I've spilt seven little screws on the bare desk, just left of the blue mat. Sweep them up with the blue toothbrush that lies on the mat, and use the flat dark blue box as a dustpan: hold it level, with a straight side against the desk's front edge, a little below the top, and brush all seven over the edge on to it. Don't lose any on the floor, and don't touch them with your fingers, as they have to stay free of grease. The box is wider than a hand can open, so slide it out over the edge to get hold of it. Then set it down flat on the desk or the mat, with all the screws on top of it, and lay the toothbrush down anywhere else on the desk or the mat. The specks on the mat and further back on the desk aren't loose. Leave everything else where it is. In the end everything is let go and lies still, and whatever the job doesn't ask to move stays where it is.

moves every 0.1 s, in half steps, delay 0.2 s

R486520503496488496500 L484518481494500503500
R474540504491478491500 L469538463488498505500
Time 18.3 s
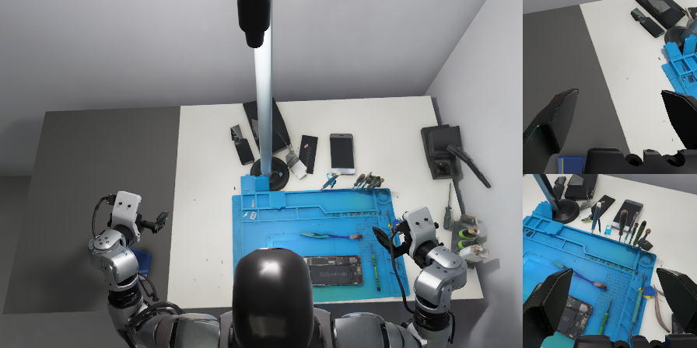C566 R570711312465559573591504541082e576705250 L431715323524560576596496473082e429708257

R474538504493478493500 L469532467492498505500
R472540504493476491500 L467526469494498505500
R468546507491474491500 L463534463491496507500
R474538506493478491500 L467530467492496505500
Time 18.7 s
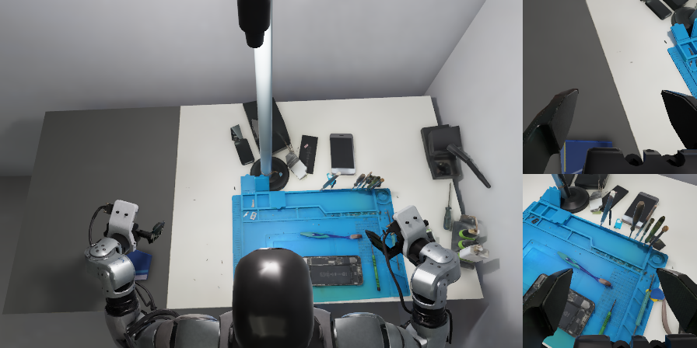C566 R566717312458563565585503552082e576706249 L427721317523566572596496473082e429709252

R476540506493478489500e508488501 L467530467493498507500
R473542508493474487500e509486507 L461536461491498507500
R474536504493476491500 L465530467491498507500
R472538506493478493500 L467528469492498505500
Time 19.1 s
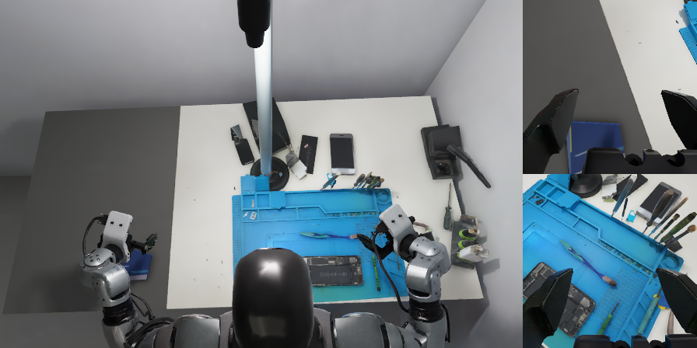C566 R562725313454569555577501564082e576705250 L421729310520572567597497475082e429709246

R474534506493478491500 L467528469492498505500
R475534508493478491500 L465532465491496507500
R488522505497486492500 L476518478496498504500
R490518505499488494500 L480514482496498504500
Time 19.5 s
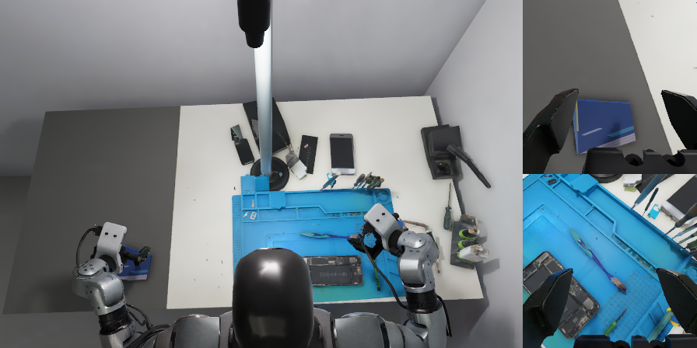C566 R556732314449574544568503574082e577704252 L416734304517576563597498476082e430709242

R491514507499490494500 L480514482
R491516507499490494500 L480516480494498505500
R493512507499492494500 L483514483496498504500
R497508506499492494500 L485510485
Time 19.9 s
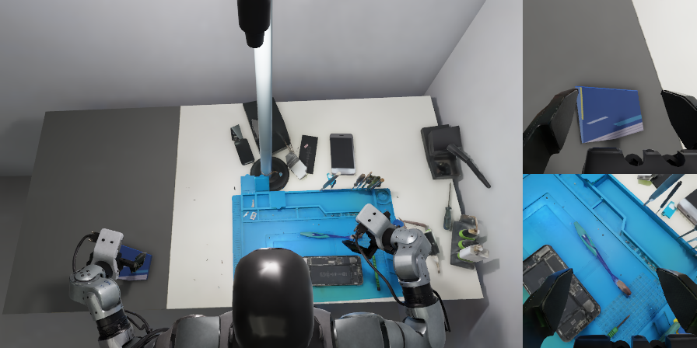C566 R554735314448576539563503578082e577704254 L413738301516578561597498476082e430709240

R497506508499492494500 L487508487496498502500e497490488
R497506506502494496500 L487508487e495490488
R495506506502494496500 L489506489496498502500
R495504506502494496500 L491508491
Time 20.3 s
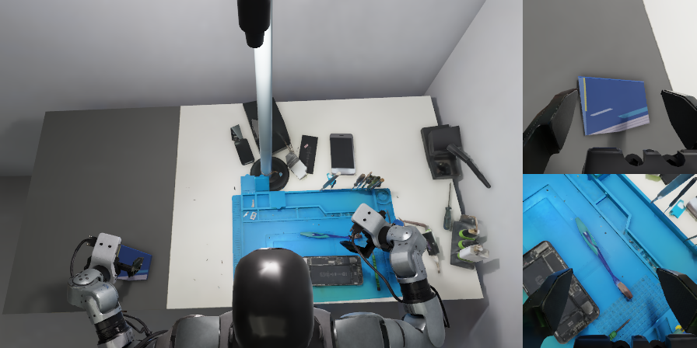C566 R553738314448578535559503580082e577704255 L411739299514579559597499478082e430709238

R497502506 L493504493
R501496506 L496502496
R503494508 L498500496
R503492508 L498500496
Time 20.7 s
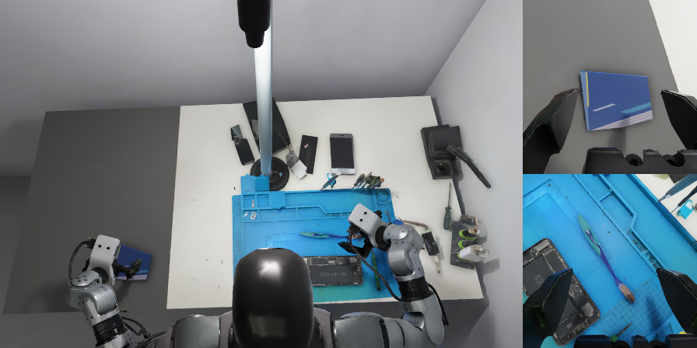C566 R552739314447578533557504582082e577704256 L411740298514580559597500478082e430708238

R503492508 L498500496
R503494506
R502496504
R502496502
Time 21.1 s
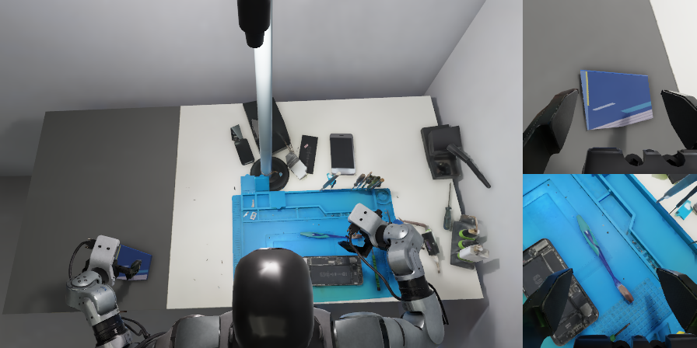C566 R552739315448578534557503582082e577704256 L411741298514580558597500478082e430708238

hold
hold
hold
hold
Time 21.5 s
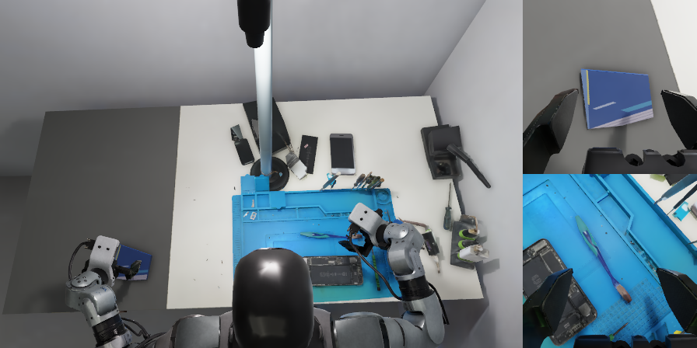C566 R553738315448578534557502582082e577704256 L410740298513580559598500478082e430708238

hold
L504510524496498500477
L506520548494496501477
L509532561488494501486
L507540556486492503500
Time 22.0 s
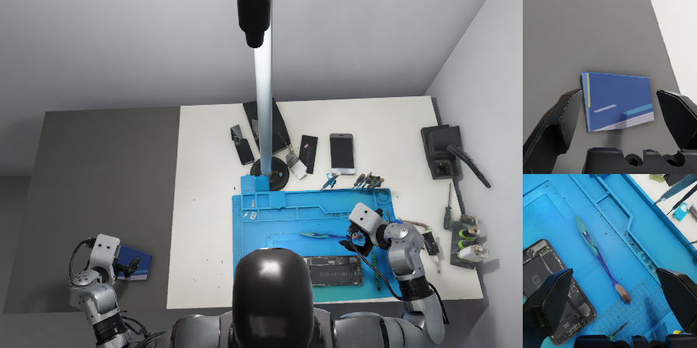C566 R553738315448578535557501582082e577704256 L411741302513579559598500478061e430709241

L508554545480488504500
L509566537478486504500
L506566518478488504500
L502560500482490504500
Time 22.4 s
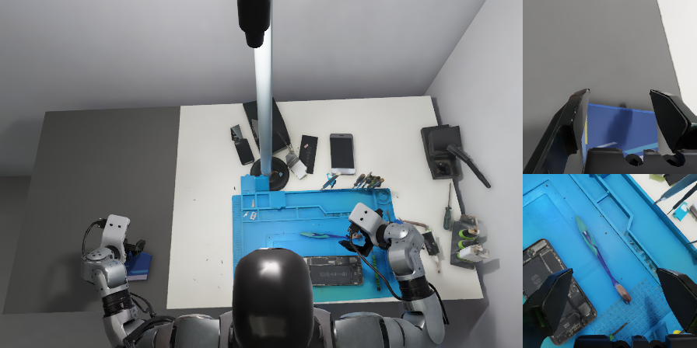C566 R553738315448578535557502582082e577704256 L413748313509583554599500484059e430710251

L495536484488494503500
L492518481494498503500
L489504463498486502500
L490498451500472502500
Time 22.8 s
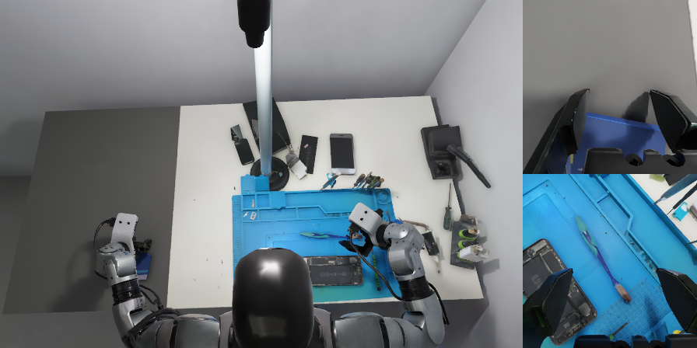C566 R553738315448578535557502582082e577704256 L413756311506588547599499488059e432713253

L493496440500462500500
L494498436500460500500
L492498434498458500500
L492500432498458500500
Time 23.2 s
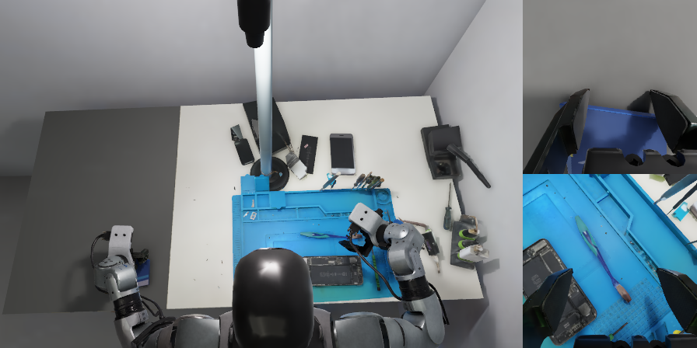C566 R553738315448578535557502582082e577704256 L412755303497587549600501505059e435715246

L490500433496458498500
L492502436496462500500
L494504448496470498500
L496504458496476500500
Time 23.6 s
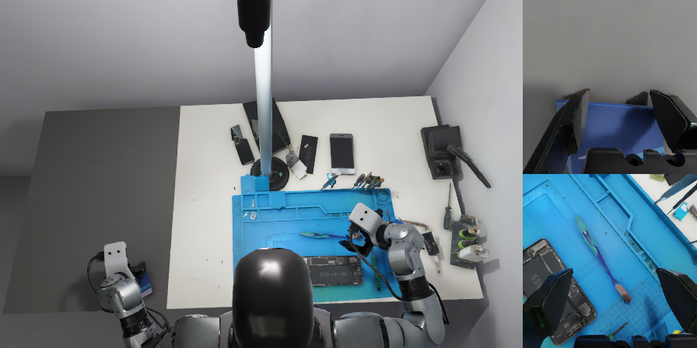C566 R553738315448578535557502582082e577704256 L410755293486587547596500528059e439719241

L497504462496480498500
L499504466496482500500
L499506468496484498500
L500506474496486498500
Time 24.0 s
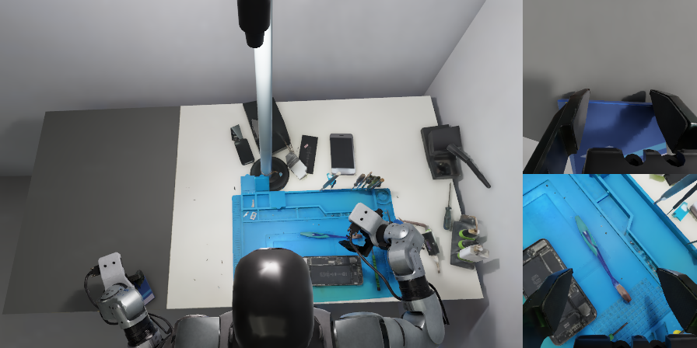C566 R553738315448578535557502582082e577704256 L409754287480587545592500540059e442720238

L500506476496488498500
L502506476496490498500
L502506476496490498500
L502506480496492498500
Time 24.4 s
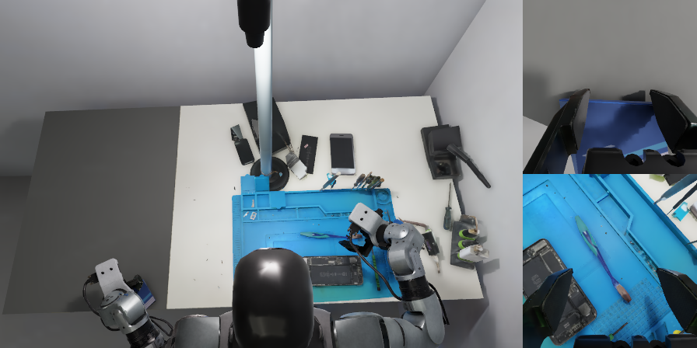C566 R553738315448578535557502582082e577704256 L409754284477587544589500546059e444721237

L501506486496494498500
L503508490
L503506492
L503506494
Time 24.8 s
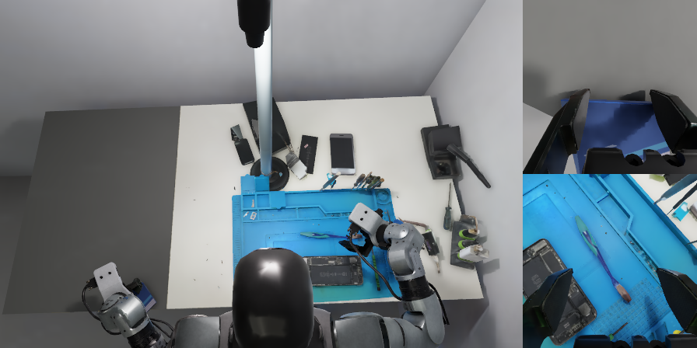C566 R553738315448578535557502582082e577704256 L409754282476587543587500549059e445721236

L503506494
L503506494
L504506496
L504506496
L493482515504514502511
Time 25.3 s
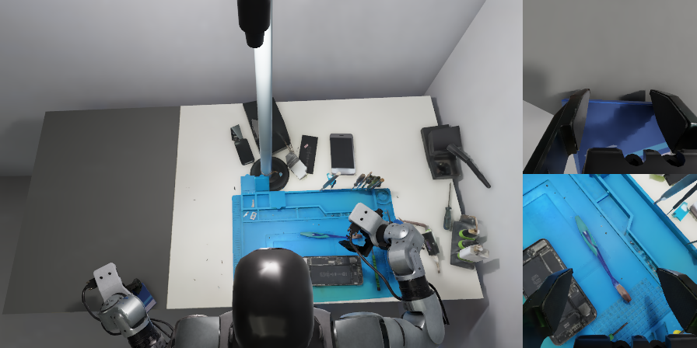C566 R553738315448578535557502582082e577704256 L409754282476587542587500549059e444721236

L485458533510526505511
L485456537512528505507
L505462558516530505500
L524472568514528503500
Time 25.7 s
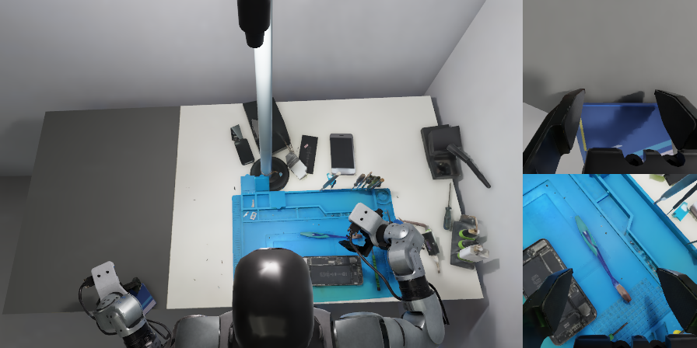C566 R553738315448578535557502582082e577704256 L407750284478586546591501540069e442719236

L533472579516532505500
R506494503501500506500 L547472576516534505500
R514488505501500512500 L556474571516534505500
R521484506501500516500 L562474569518534504500
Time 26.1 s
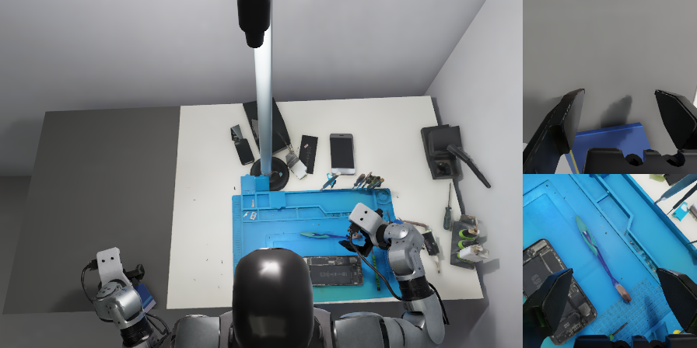C566 R553738315448578535557502582082e577704256 L412748294485583554596500526069e440719239

R527478506500500522500 L568476562516534503500
R533472507500500526500 L573478556516536503500
R535470509500500528500e512476505 L577478552514536503500
R535466511503498530500e515472509 L580480547514536501500
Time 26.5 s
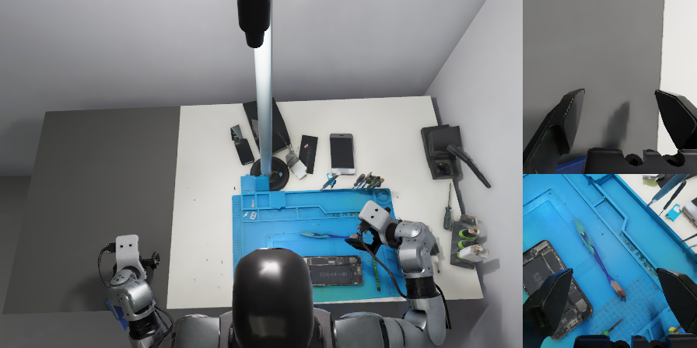C566 R558735316440572535557508582082e578703256 L423745303495579562600499508069e441720242

R533464509503498532500 L584480543514536499500
R529470508503498532500 L584482541514536499500
R531470507503498530500 L588482539514536499500
R535468509502500528500 L589482534514538499500
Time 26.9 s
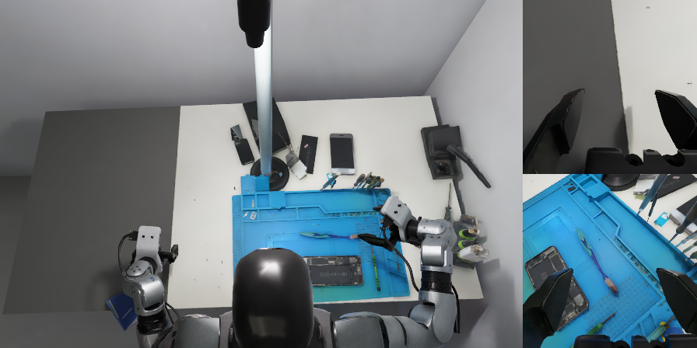C566 R563731317428561535554517582082e579699259 L436744309508575565599499489069e442721244

R535470507502500526500e510462527 L589484532514536499500
R528478504500500522500 L589484528510538499500
R520484502500500520500 L593486528508538499500
R514488503500500520500 L590488524506538499500
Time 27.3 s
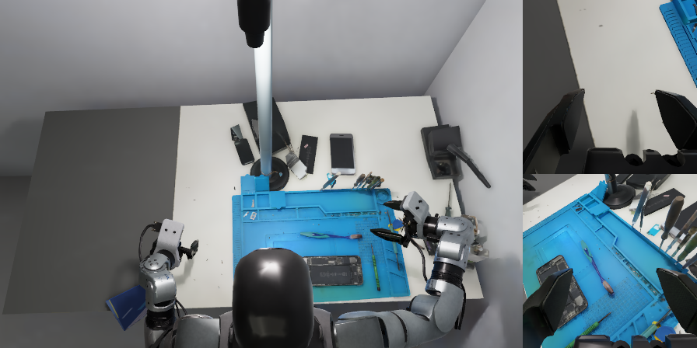C566 R570725319421550535552523583082e580694263 L450743313521572566595499470069e443722247

R512496499499500512500 L592492518504536500500
R510504497499502506500 L592492516504536500500
R506508495 L590492514504536500500
R506502499 L592494514504538500500
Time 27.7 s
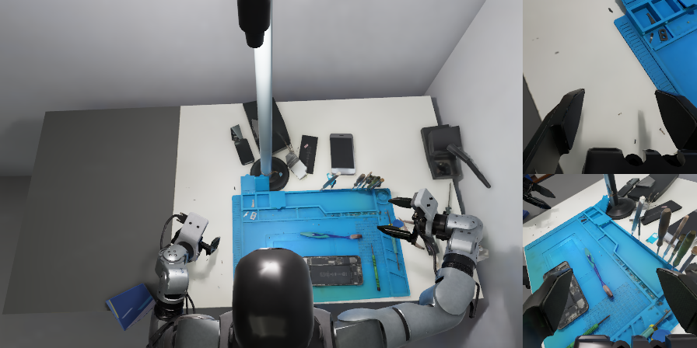C566 R570724320417544534549527583082e581688267 L465742315534571561588499452069e444722252

R506498501 L591498512502538498500
R506496501 L591498510502536498500
R504496502 L591498508504536498500
L593500508504536498500
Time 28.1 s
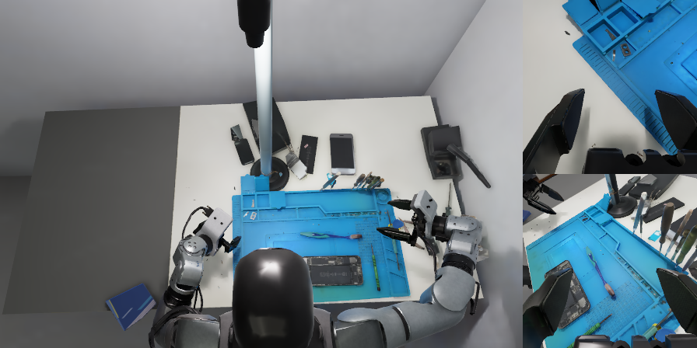C566 R571724319417544535549527583082e581687267 L480743317546571553576499435069e446723259

L591500508504536500500
L591502506502536500500
L591502504502538502500
L591504504500536502500
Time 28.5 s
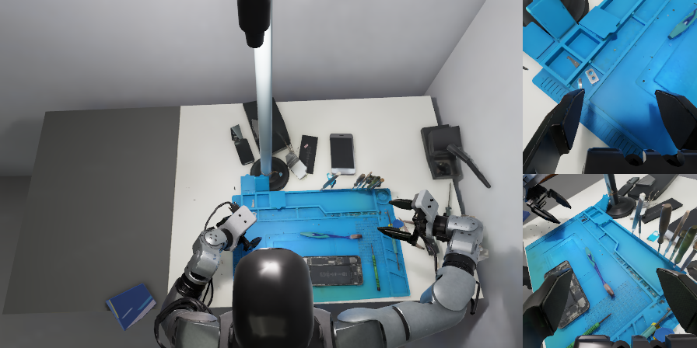C566 R571724319417543535549527583082e581687268 L494744317556571543562499422069e450722266

L591506502500536502500
L590508500500536502500
L586510501500536504500
L582512501500538504500
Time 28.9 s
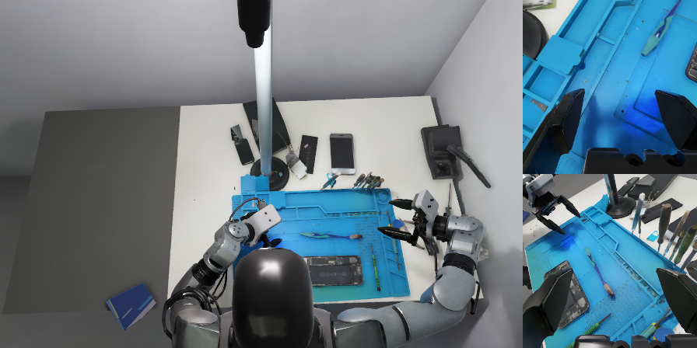C566 R571724320417543535549527583082e581687268 L509746317561573530545499411069e456721274

L576512501500536504500
L566510500502534504500
L542502502502522502500
L534500503504522502500
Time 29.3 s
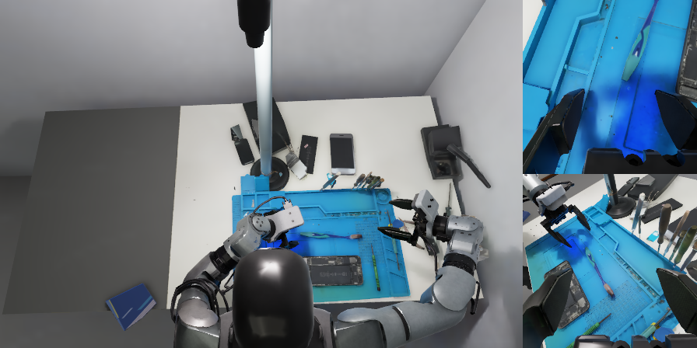C566 R571724320417543535549527583082e581687268 L521750316563576516527498404069e462718280

L535498505504522500500
L539496505504526500500
Re499490506 L533496505504522500500
Re499490506 L527492506504518500500
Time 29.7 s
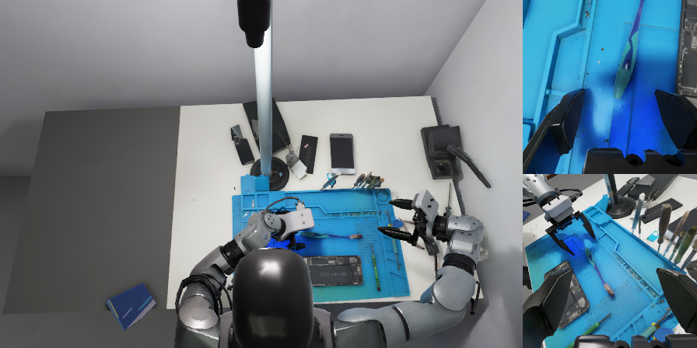C566 R571724320417543535549527583082e581687268 L526753315563577508516498401069e466716283

R502504498 L521488506504512498500
R502508496 L519488508506514497500
R502502500 L521488508506518497500
L523490508506522499500
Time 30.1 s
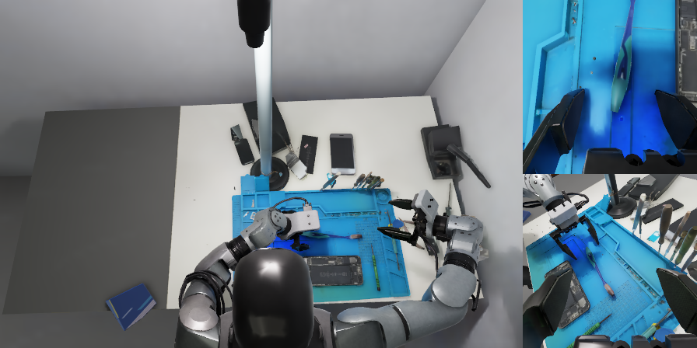C566 R571724319417544535549527583082e581686268 L528754315563578503508497400069e468714285

L521490508506522499500
L517490507504516500500
L512490505504510498500
L510488503
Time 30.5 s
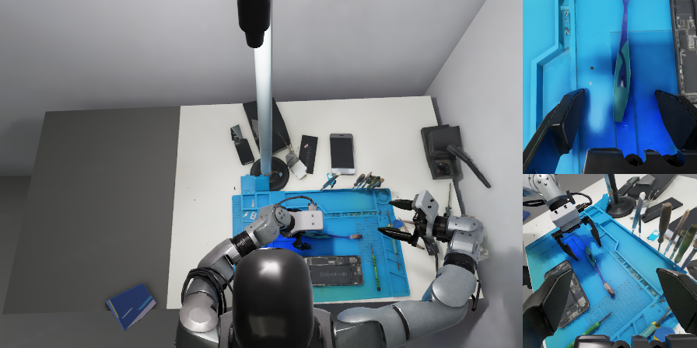C566 R571724319417543535549527583082e581686268 L530755315562578498498499400069e470713286

L508488503
L508488503
L508488503
L508488503
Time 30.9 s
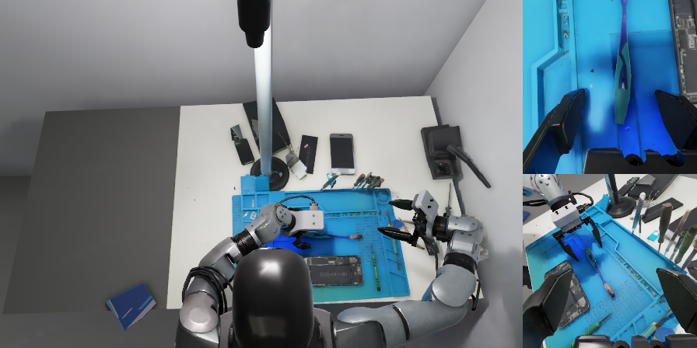C566 R571724319417543535549527583082e581686268 L530755315562578497497499400069e471712287

L508488503
L508488503
L514488499502502498460
L520488494502502498460
L517492492502504498460
L513494493500504498463
L512494495500506496475
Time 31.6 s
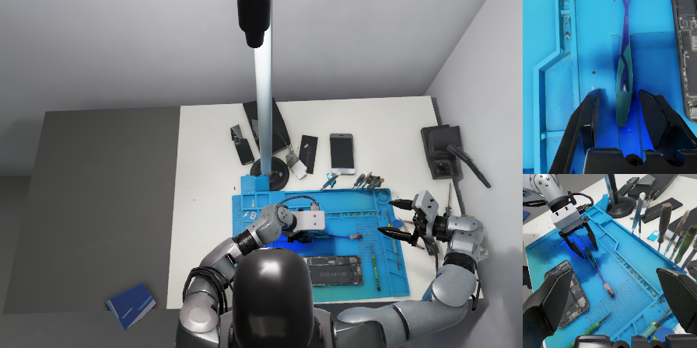C566 R571724319417543535549527583082e581686268 L531755315561579499498500400026e471712287

L510494495498504496485
L509494493498504496485
L510492495500504498485
L509494493
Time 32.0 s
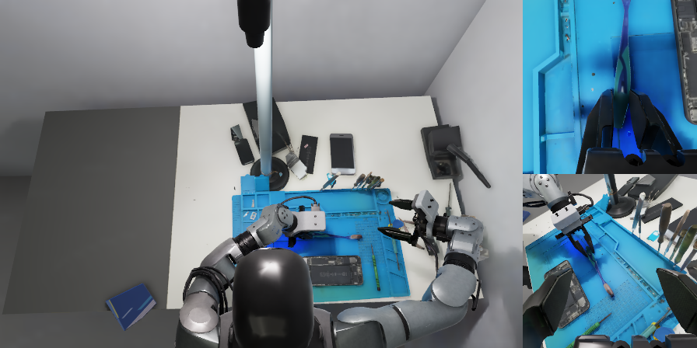C566 R571724319417543535549527583082e581686268 L531755316562579499498501400016e471712287

L510494495
L510480495
L510468495
L507448493497500488490
L506428503498496478490
L509436507498498478490
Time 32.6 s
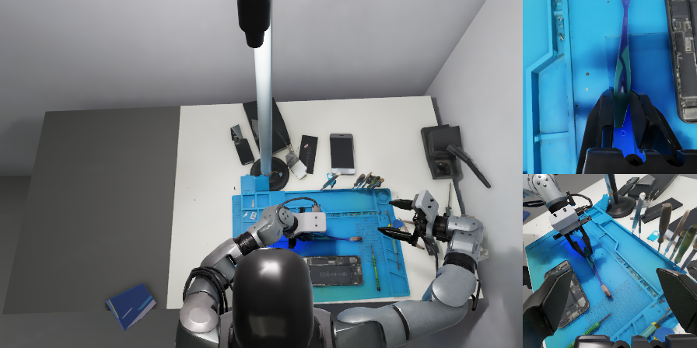C566 R571724319417543535549527583082e581686268 L531754313561579497497498400016e471712287

L509456509501500486490
L512472505503504492490
L511476507505502494490
L509478507504502496490
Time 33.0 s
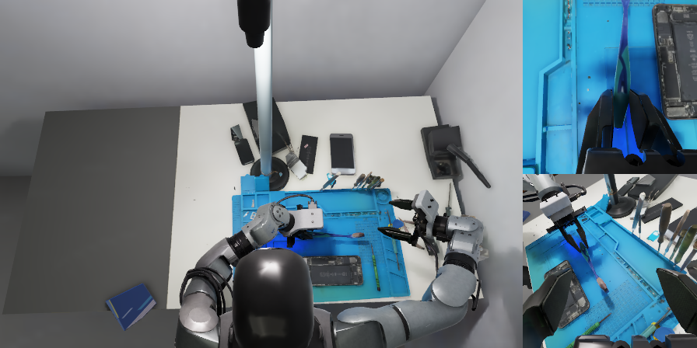C566 R571724319417543535549527583082e581686268 L531748314567575497500496400016e468713286

L509478507504502496490
L507482507
L506488505
L504492502
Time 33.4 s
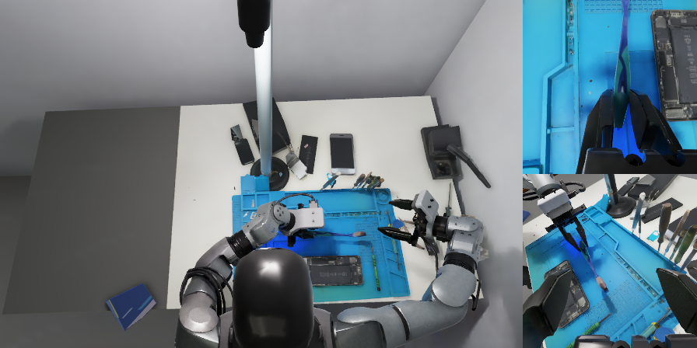C566 R571724319417543535549527583082e581686268 L531747314567574497499497400016e469712287

L502496502
hold
hold
R490486503499504516500 L484484497497492486490
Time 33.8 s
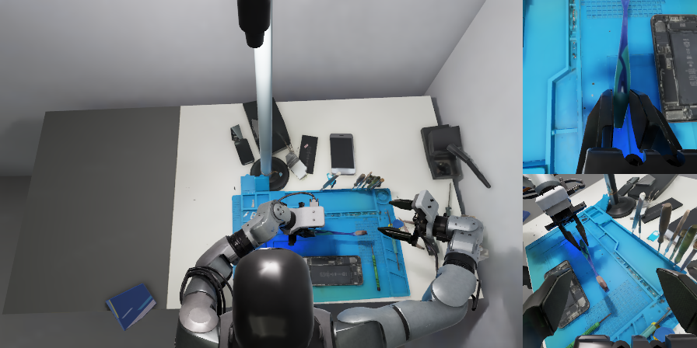C566 R571724319417543535549527583082e581686268 L532746315568573498499498400016e467713286

R481474508499506530500 L463470495492484473490
R469464509500506542500 L451458492489480463490
R461462509500504544500 L451450494489480461490
R454466506498502544500 L453448494488480459490
R446466505500500544500 L451448492488478459490
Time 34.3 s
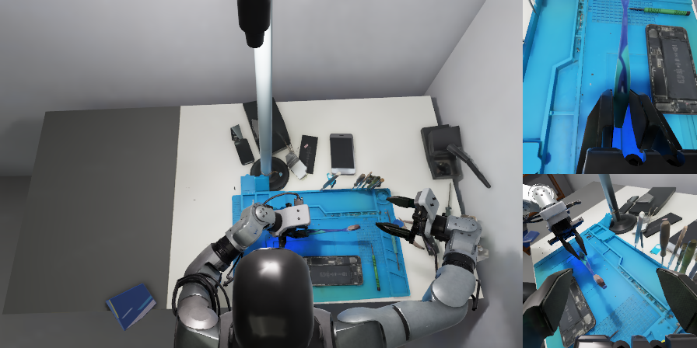C566 R567719321412527539547535581082e581686268 L524741313580560501508491401016e460717281

R438466505500498544500 L449448494490478459490
R432464506502498546500 L447448495491478461490
R424464507502498546500 L447448495491480461490
R420464505502498546500 L447450493489480461490
